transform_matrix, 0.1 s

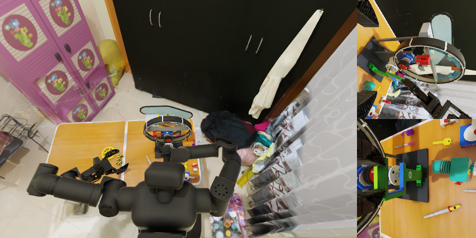R 383 21 266, 49 4 -87, -6 100 1, 43. L 301 283 325, 63 -73 -28, -76 -65 0, 105. Camera -142 -42 1521, 52 -1 -85, 2 -100 2
right matrix: -0.867 -0.061 0.495 0.383 -0.049 0.998 0.038 0.021 -0.496 0.009 -0.868 0.266; gripper: 0.043
left matrix: 0.184 -0.758 0.626 0.301 -0.216 -0.652 -0.727 0.283 0.959 -0.002 -0.283 0.325; gripper: 0.105

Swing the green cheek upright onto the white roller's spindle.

right matrix: -0.868 -0.065 0.493 0.383 -0.055 0.998 0.035 0.020 -0.494 0.003 -0.869 0.258; gripper: 0.000
left matrix: 0.183 -0.758 0.626 0.301 -0.217 -0.652 -0.727 0.283 0.959 -0.003 -0.284 0.325
